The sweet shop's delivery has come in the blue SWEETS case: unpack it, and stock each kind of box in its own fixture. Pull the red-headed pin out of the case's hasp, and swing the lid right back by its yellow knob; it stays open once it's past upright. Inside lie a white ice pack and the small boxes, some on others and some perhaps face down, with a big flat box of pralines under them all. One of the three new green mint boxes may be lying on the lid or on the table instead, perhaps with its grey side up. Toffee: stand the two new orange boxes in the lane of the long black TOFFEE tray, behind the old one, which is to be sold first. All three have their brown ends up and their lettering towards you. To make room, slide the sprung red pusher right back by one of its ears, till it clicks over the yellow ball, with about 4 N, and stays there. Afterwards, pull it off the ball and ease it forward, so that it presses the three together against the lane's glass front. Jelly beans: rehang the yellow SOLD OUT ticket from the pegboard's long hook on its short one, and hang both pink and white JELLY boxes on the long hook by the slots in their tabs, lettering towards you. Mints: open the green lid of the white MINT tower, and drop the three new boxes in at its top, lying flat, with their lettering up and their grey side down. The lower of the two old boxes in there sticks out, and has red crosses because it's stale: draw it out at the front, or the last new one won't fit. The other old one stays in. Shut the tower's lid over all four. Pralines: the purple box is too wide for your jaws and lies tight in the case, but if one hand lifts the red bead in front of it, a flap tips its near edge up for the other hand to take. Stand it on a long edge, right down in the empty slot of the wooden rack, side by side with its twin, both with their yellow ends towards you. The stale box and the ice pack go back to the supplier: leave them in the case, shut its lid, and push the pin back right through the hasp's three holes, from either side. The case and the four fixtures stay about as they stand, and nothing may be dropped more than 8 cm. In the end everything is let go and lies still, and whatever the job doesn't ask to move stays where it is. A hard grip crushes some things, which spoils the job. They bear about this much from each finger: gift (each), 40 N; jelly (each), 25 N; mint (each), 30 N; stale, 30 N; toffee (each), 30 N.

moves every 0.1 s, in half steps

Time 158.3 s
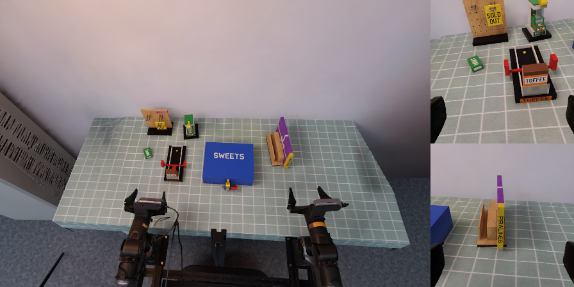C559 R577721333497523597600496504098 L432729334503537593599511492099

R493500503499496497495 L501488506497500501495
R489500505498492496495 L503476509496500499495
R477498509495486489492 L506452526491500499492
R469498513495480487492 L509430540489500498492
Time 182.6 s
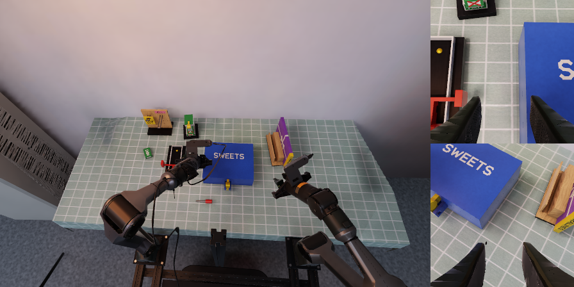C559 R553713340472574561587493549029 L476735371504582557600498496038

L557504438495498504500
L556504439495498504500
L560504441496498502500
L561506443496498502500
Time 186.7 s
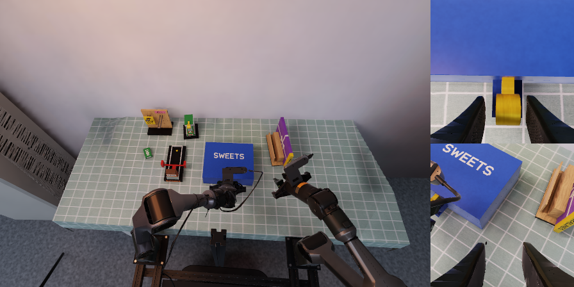C559 R553713340472574561587493549029 L507752349503587550600499496030

L499500502500500500492
L500500500500500500492
L500500500500500500492
L500500500500500500492
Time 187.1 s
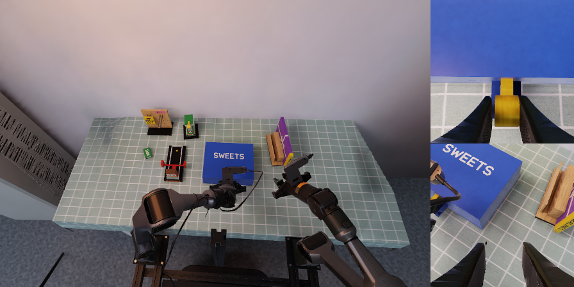C559 R553713340472574561587493549029 L507752349503587550600499496020

L498500499500500500492
L498500499500500500492
L498500499500500500495
L498500499500500500495
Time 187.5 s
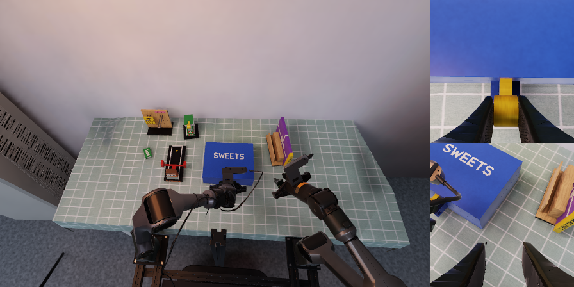C559 R553713340472574561587493549029 L508752349504587550600498496018

L498500499500500500506
hold
L498494499
L498488499503500499500
L499466502507500500500
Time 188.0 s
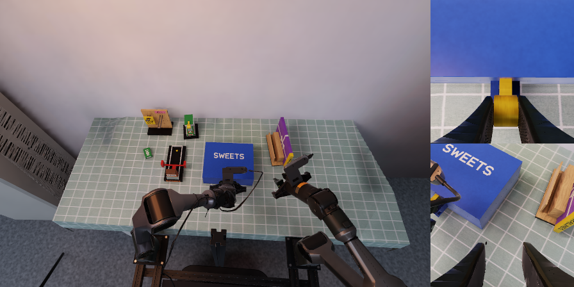C559 R553713340472574561587493549029 L508752349504587550600498495018

L498446506510500500500
L498416518513498499500
L496396527514496500500
L497384539512496501500
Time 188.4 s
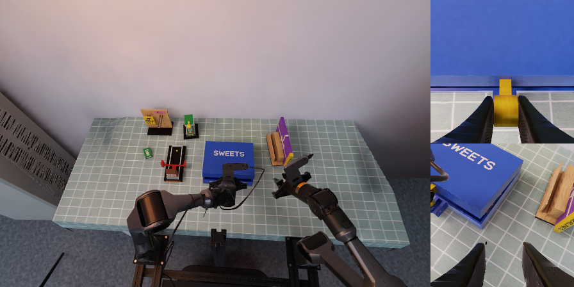C559 R553713340472574561587493549029 L508742352504584555600499494018

L500382546508498498500
L499386558508498498500
L501390566508498498500
L502396579512498496500
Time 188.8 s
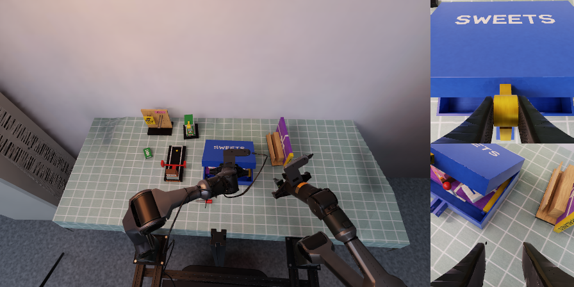C559 R553713340472574561587493549029 L508726360504581559600500494018

L502402586515498496500
L503416592519498496500
L505424595519496496500
L504436597519496496500
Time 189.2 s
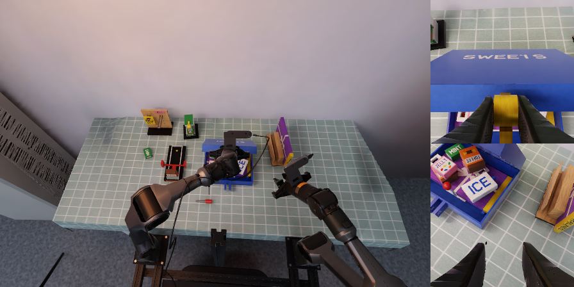C559 R553713340472574561587493549029 L509713374504575566600499494018

L502446596517496497500
L501460576511498498500
L502468579509498497500
L503472584509498497500
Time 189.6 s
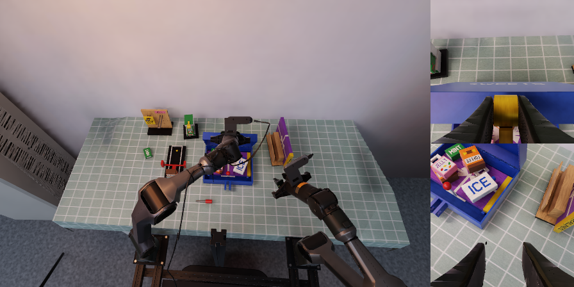C559 R553713340472574561587493549029 L510708387504571571600500494018

L502476574507498497500
L503484577507498497500
L502488582509498497500
L503492573508498496500
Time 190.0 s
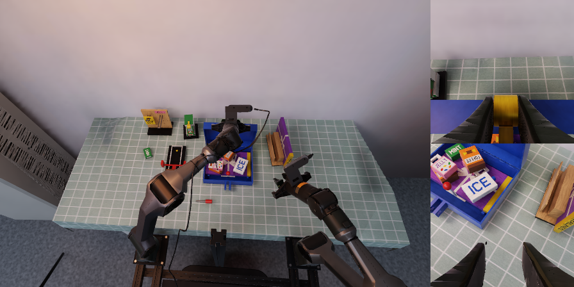C559 R553713340472574561587493549029 L511706400504567574600500494018

L504498575511498495500
L504504583512498496500
L504504566509498497500
L504508561509498497500
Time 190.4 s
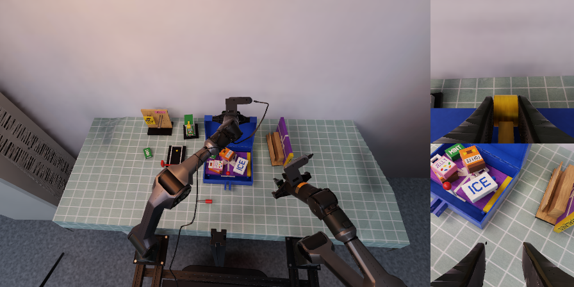C559 R553713340472574561587493549029 L512707411504563577600500494018

L504512558509498497500
L503514553511498495500
L503514546509498497500
L502510533506498495500
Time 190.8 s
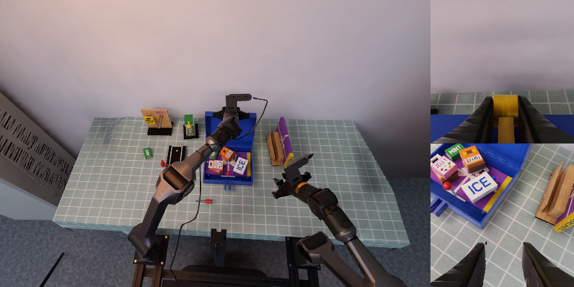C559 R553713340472574561587493549029 L512709419505559581600500494018

L501508523
L501504513
L500502507
L499502504499498497517
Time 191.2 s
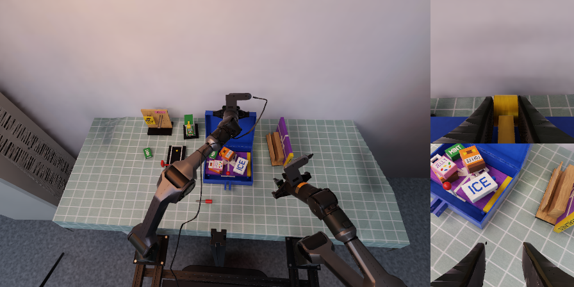C559 R553713340472574561587493549029 L512710421505558582600499494020

L501500503499498497517
L501500503499498497510
L499494502
L499490502
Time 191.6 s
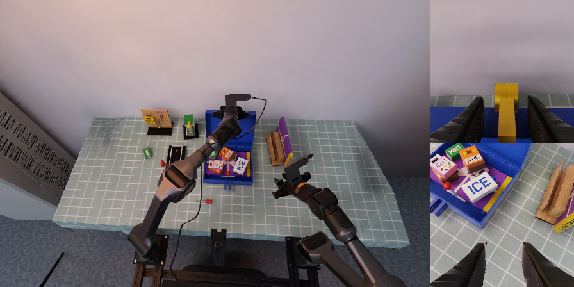C559 R553713340472574561587493549029 L512712421505558581600499495033

L500490500
L500492500
L501496498
L502492494
L502486489
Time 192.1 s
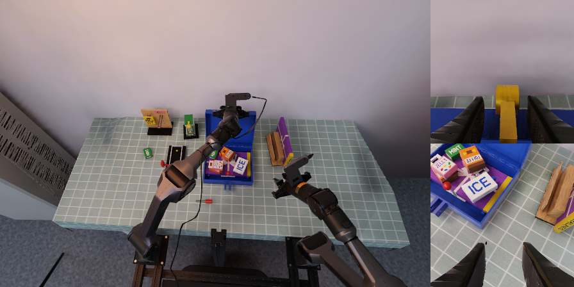C559 R553713340472574561587493549029 L512711422505558581600499495033

L501474474
L498458460
L489458439498500499500
L482464424496498499500
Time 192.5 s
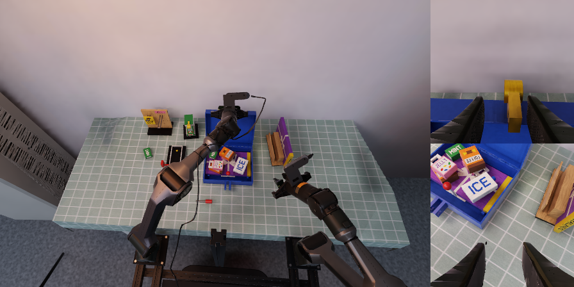C559 R553713340472574561587493549029 L510705416504559581600497497033

L486478439
L469498450496496502500
L452514453495496504500
L450520456495496504500
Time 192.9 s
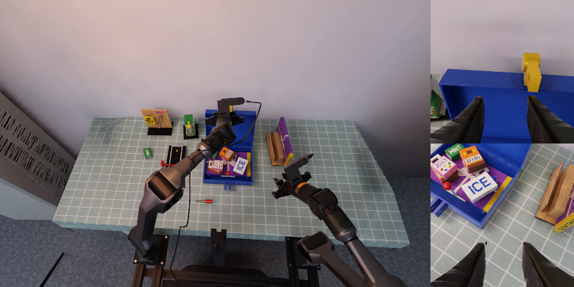C559 R553713340472574561587493549029 L504704408502562579600497500033

L444522469496498502500
L439526480497498501500
L433530488497496501500
L429534497497496501500
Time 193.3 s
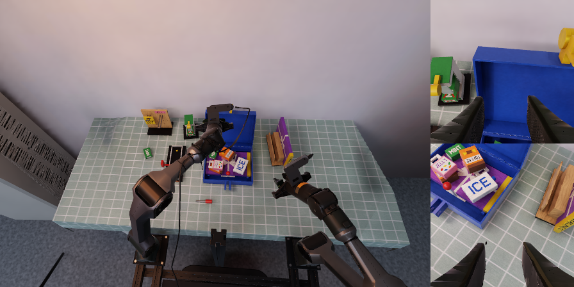C559 R553713340472574561587493549029 L494709403499565576600498504033

L428536502497498501500
L429536505497498501500
L428538509497498501500
L432538511496498502500
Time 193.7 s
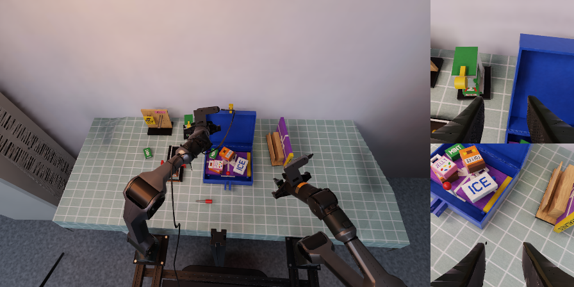C559 R553713340472574561587493549029 L480716403496568574600498508033

L438536513
L457526509499502502500
L466522508499502502500
L471518507
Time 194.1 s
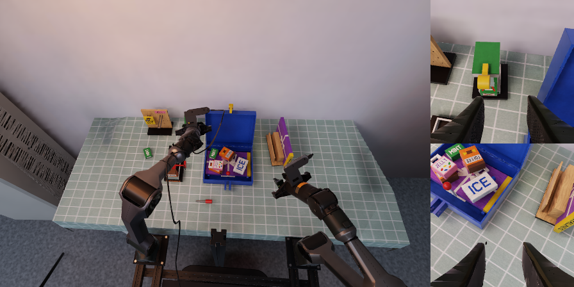C559 R553713340472574561587493549029 L472721405494569572599497511033

L474518506498504503500
L477516506
L481514504498504503500
L486514503
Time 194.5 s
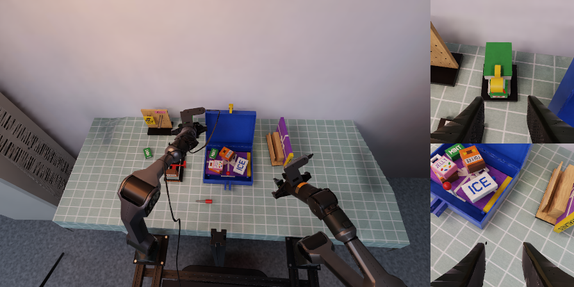C559 R553713340472574561587493549029 L467722406493570572599498511033

L487516501
L489516502497502501500
L490518500
L492516502
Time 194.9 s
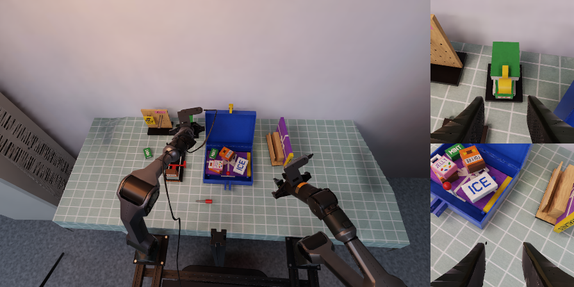C559 R553713340472574561587493549029 L465724407492570571599498513033

L496514499
L501512498
L504512498
L504512498
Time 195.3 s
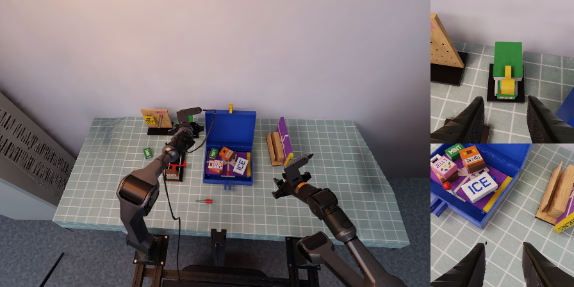C559 R553713340472574561587493549029 L464724407492570571599498513033

L504512498
L504510498
L503506499
hold
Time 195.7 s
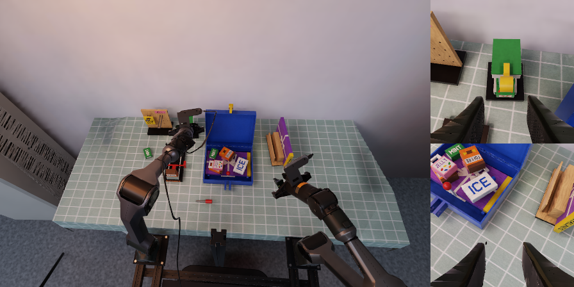C559 R553713340472574561587493549029 L464725407493570571599498511033

hold
hold
hold
R496502502499502502535 L499506504
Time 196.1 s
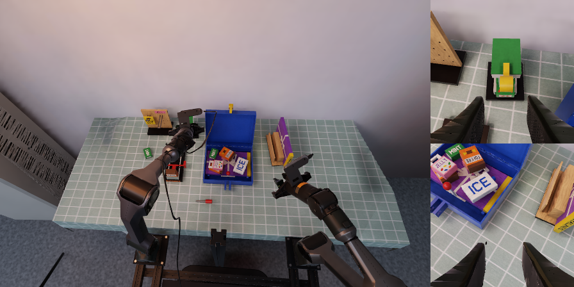C559 R553713340472574561587493549029 L464725407493571571599498511033

R495506504499502502535 L499512512
R488510511496510502522 L497526525
R482518519494516501500 L496534538
R474528528490524500500 L496538545
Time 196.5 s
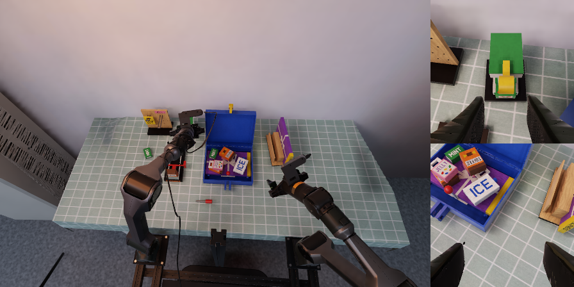C559 R550714342473575561589496545065 L464732410493572569599499510033

R469532535488530499500 L496538548
R460536541487536501500 L497530539
R458540544484540501500 L497522532
R457544545484544501500 L500510522
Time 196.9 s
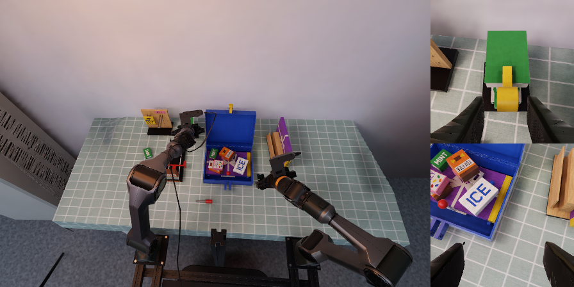C559 R544719347481578559595500530065 L464738414493572569599500510033

R457546545483544500500 L500500517
R459550545481546499500 L499494512
R459548545480546498500 L498490511
R459550545481546496500 L499488509
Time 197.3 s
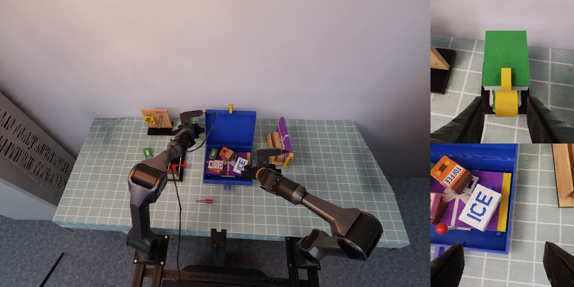C559 R534727356495585553600504503065 L464740416493572569599499510033

R461550543481546496500 L499490509
R460550541481548496500 L500490507504500498495
R461550539481548496500 L500490507504500498495
R466548532480544498500 L498490506503500499492
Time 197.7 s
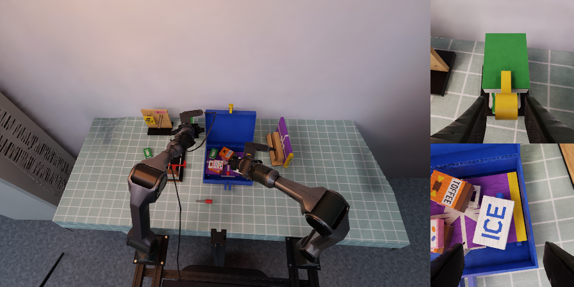C559 R524733365506589545598505479065 L464739416494571570599499510028

R471546528480540498500 L498492503501500498492
R480536518483530496500 L499490502500500500492
R490528510486524495500 L500490500500500500492
R503518502492516494500 L501478503500500500492
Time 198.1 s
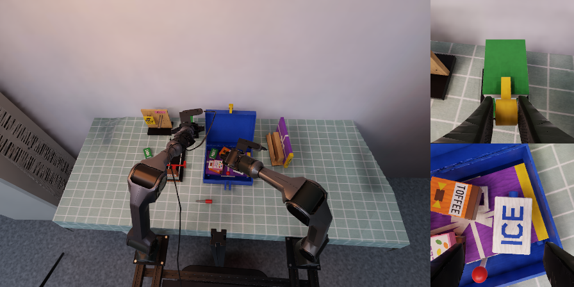C559 R519738368510592539594504466065 L464738417494571571600499510018

R511514498493510495500 L498468503500498500492
R515510496495506494500 L497454508500498500493
R515510496495504494500 L497442515500498500495
R515510496495504494500 L495440525500500500495
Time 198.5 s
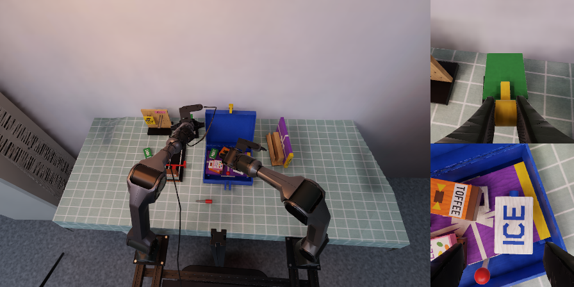C559 R518738369511592537593504463065 L464732419493571570599499510015

R515510496496504495500 L494442530500500500506
R512506496496502495500 L494454537
R508504496 L494464537
R505504496 L493472542
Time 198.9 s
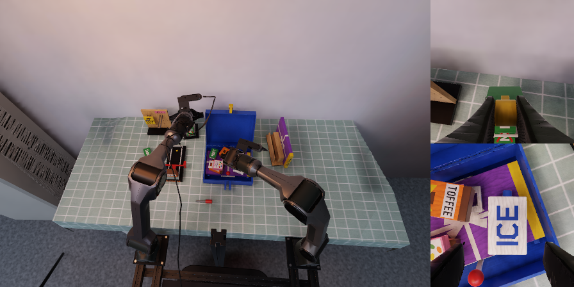C559 R520739368514592536592501462065 L463724427494570571600499510015

R501502498 L493476546
R501502498 L493484549
L493492549
L494500547
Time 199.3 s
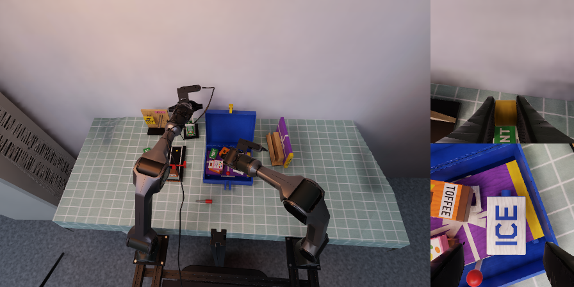C559 R520739368514592535592501462065 L462722436493570571599499510015

L495504543
L496508534
L497510525
L498508513
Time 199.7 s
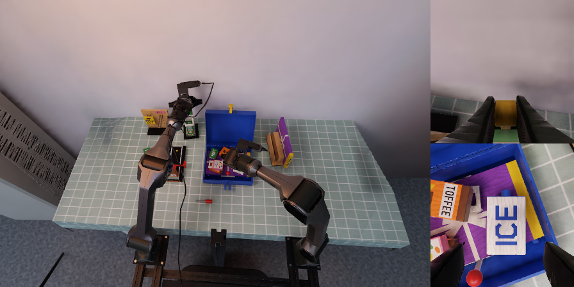C559 R520739368514592535592501462065 L462723442493570571599499510015

L500506507
L499504502
hold
L499502497498500499517
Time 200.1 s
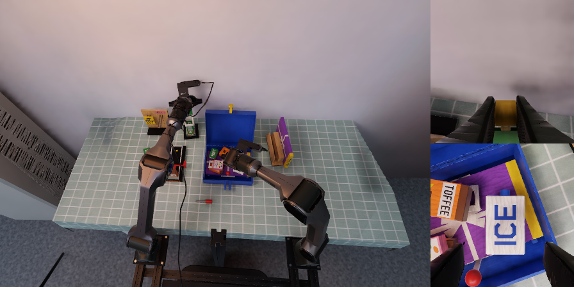C559 R520740368514593535592500462065 L462723443493570571599499510018

L499502497498500499517
L501502496498500499510
L502502497
L502502497
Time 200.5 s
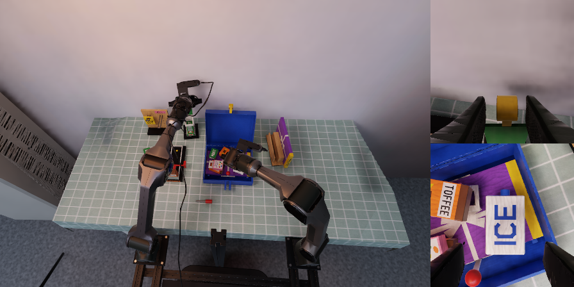C559 R520740368514593535592500462065 L461723443493571571599499510031

L502502497
hold
hold
L502494494
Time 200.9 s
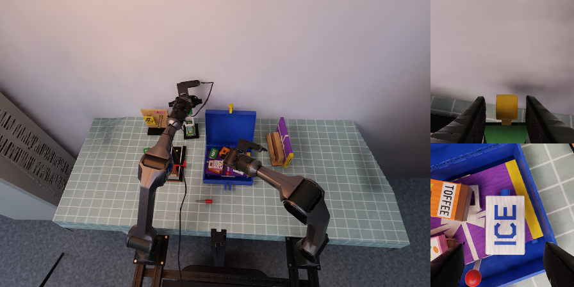C559 R520740368514593535592500462065 L461724443493571570599499511031

L503488492
L504472483
L505458475501502498500
L504460462502508494518
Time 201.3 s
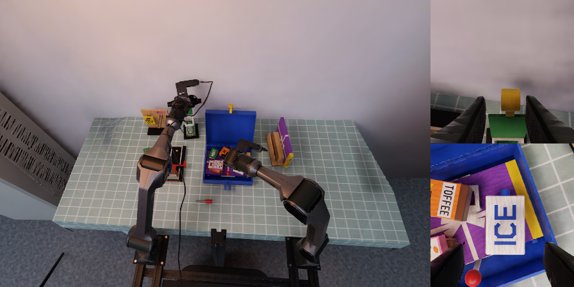C559 R520740368514593535592500462065 L461721441493571570599499511031

L507470451501512491518
L510502446504518483509
L511530445507520478500
L507526466510514482500
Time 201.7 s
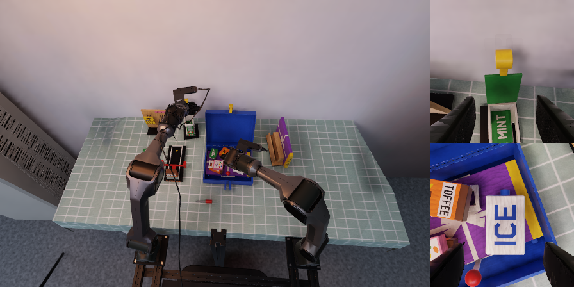C559 R520740368514593535592500462065 L462720430504572569600492503048

L507534468513508485500
L508538464516506484500
L506536463517504485500
L506542460520500489500
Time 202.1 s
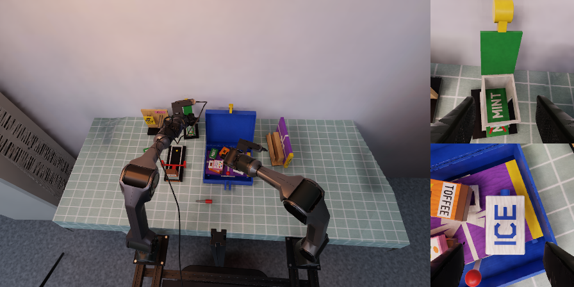C559 R520740368514593535592500462065 L463729422513569571599484498048

L504542459520502489500
L505524475516504491500
L511506491511506495500
L511490502508504496500
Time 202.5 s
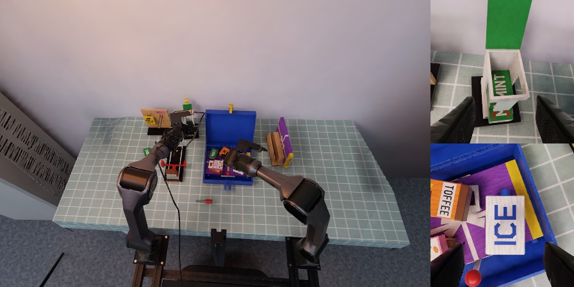C559 R520740368514593535592500462065 L462735417515564575598480497048

L508486506507502497500
L507488505506502499500
L507492505
L505492503
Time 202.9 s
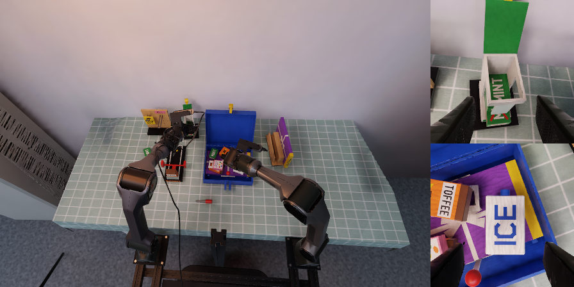C559 R520740368514593535592500462065 L462734417516563576598480496048

L506494502
L504498501
hold
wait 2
R502508504 L502506494501500498500
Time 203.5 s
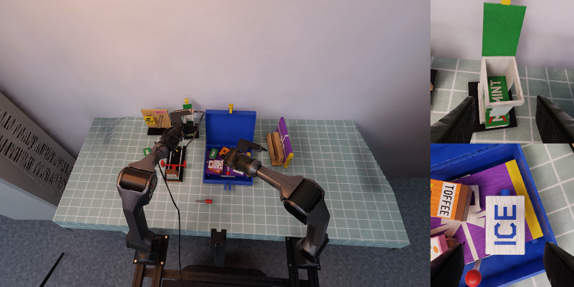C559 R520740368514593535592500462065 L462734417516562577598479496048

R506516509500502500500 L502512489502500497500
R510534517 L503526475508498496500
R512550525 L502538465513496499500
R514566526501502498500 L501548457516492509500
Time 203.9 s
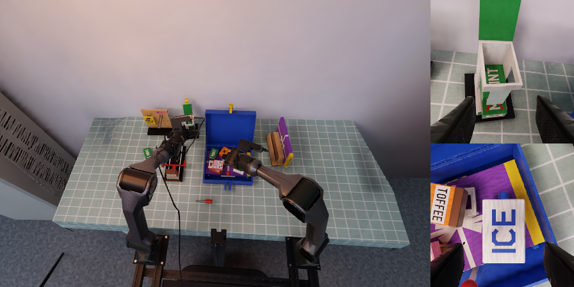C559 R522744370514593535592500461065 L463738413517558579597478495048

R514572529 L498550453519488515500
R510560524 L496546456519488525500
R508550520 L494544459516486530500
R505534513 L490538472511488527500
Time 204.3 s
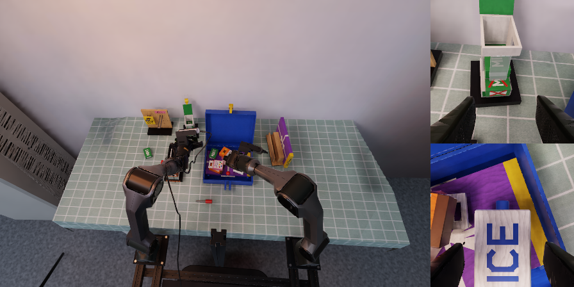C559 R523753373515593535592500461065 L465744406507551586599490498048

R504524508 L490530479506490523500
R504514505 L491520489501492513500
R504510505 L492516494500496507500
R504508505 L492516497
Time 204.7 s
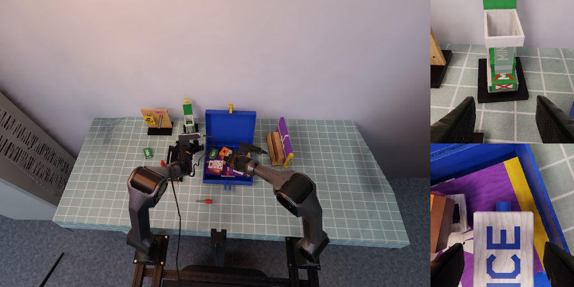C559 R523754373514593535592500462065 L464745404501548588600496501048

R502508504 L492516497
R502508504500502500495 L495516497
R502506504500502500495 L495514497
R502502504502502501492 L495512497
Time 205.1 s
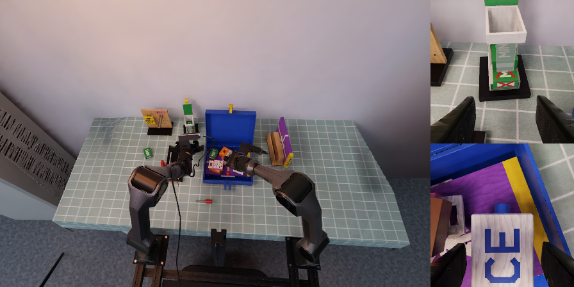C559 R524755374515592535592500461059 L464747404501549587600497501048

R502502501500502500492 L497508498
R500500500500500500492 L498504499
R501500498500500500492
R500500500500500500492
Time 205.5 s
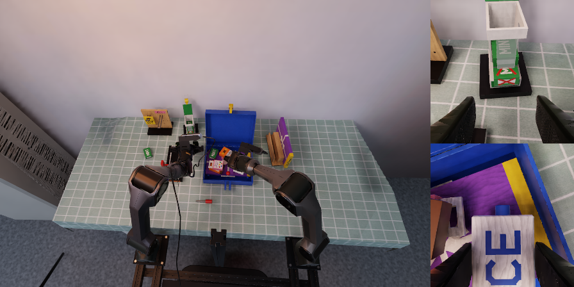C559 R524755374515592535592500460049 L464747404500549587600497501048

R500500500500500500493
R501500498500500500495
R501500498500500500495
R501500498500500500495
R501500498500500500506
hold
R500492500
R500484500
R501470498
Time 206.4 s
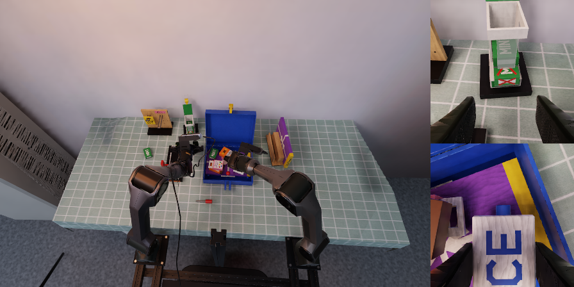C559 R524755374515592535592501460048 L463747404500549587600497501048

R498458499
R497450501
R496450502
R495458504
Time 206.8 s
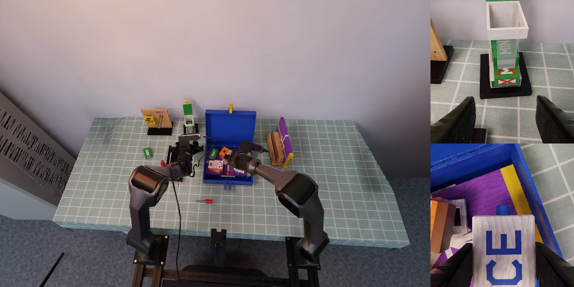C559 R524750374515592535592500460048 L463747404500549587600497501048

R496462502
R496466502
R496464502
R495464504
